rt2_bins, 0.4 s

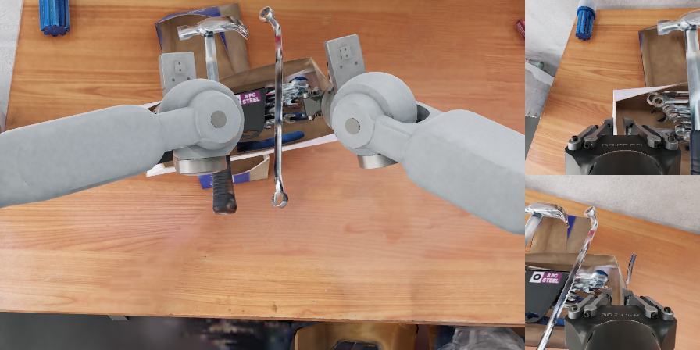R 630 -85 150, 50 13 -86, 28 -96 2, 16. L 564 168 143, 34 32 -88, 23 -94 -25, 15. Camera 113 -12 1240, 33 1 -94, 3 -100 0

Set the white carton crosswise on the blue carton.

0 160 152 123 123 123 127 230 162 151 118 122 123 124 232
